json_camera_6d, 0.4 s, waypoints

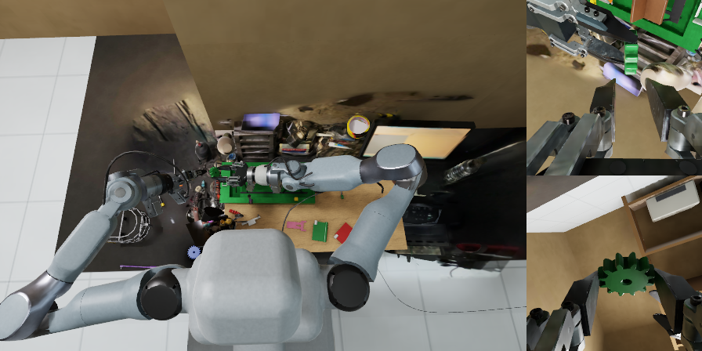R -175 -8 1064, -97 -4 26, -18 80 -56, 45. L -220 -10 1014, 58 -20 79, -75 26 61, 24. Camera 1460, -1 -29 -96
{"right": {"position": [-0.175, -0.008, 1.064], "rotation": [0.186, 0.592, 0.784, -0.183, 0.805, -0.565], "gripper": 0.045}, "left": {"position": [-0.220, -0.010, 1.014], "rotation": [0.332, 0.943, 0.003, -0.747, 0.261, 0.611], "gripper": 0.024}}

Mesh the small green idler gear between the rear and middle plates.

{"right": {"position": [-0.175, -0.008, 1.064], "rotation": [0.184, 0.593, 0.784, -0.184, 0.804, -0.565], "gripper": 0.032}, "left": {"position": [-0.195, -0.021, 1.054], "rotation": [0.322, 0.947, -0.006, -0.748, 0.258, 0.612], "gripper": 0.024}}
